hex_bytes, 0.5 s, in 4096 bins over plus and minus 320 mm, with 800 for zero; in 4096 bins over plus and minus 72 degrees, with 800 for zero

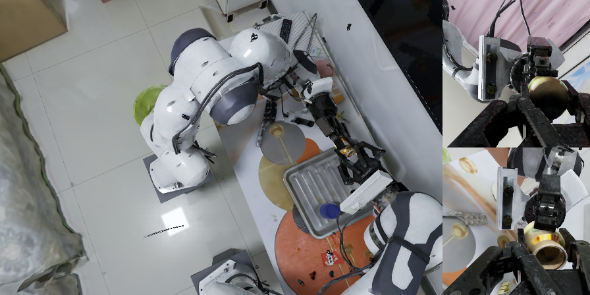R 351 811 176, -38 45 81, 42 -69 58, 43. L 353 813 175, 26 -31 -91, 77 63 1, 40. Camera 1194, 0 98 21, 100 0 0

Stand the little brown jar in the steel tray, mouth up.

8018007FF800800800F867FA800801802802800448
